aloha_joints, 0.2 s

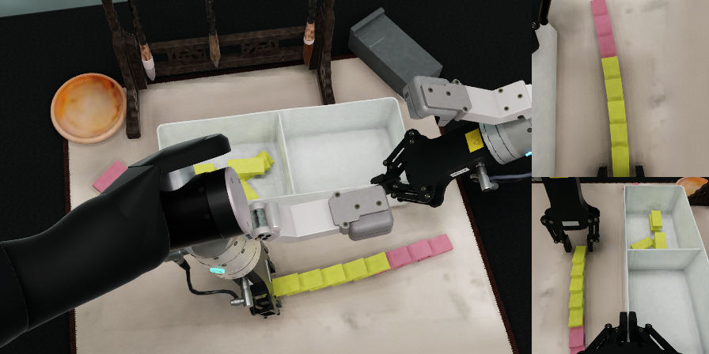R joints 68 40 -93 -54 47 -10 62, 490 -141 69, 0 76 -64, 100 0 0, 2. L joints -76 19 105 -81 -42 50 -33, 402 -1 22, 1 -26 -97, -100 -5 0, 36. Camera 161 35 804, 44 -6 -90, -13 -99 0
[-1.330, 0.333, 1.825, -1.408, -0.729, 0.871, -0.583, 0.49, 1.190, 0.694, -1.615, -0.937, 0.815, -0.182, 1.089, 0.03]

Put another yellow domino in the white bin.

[-1.343, 0.320, 1.857, -1.400, -0.766, 0.853, -0.557, 0.50, 1.190, 0.694, -1.615, -0.937, 0.815, -0.182, 1.089, 0.00]
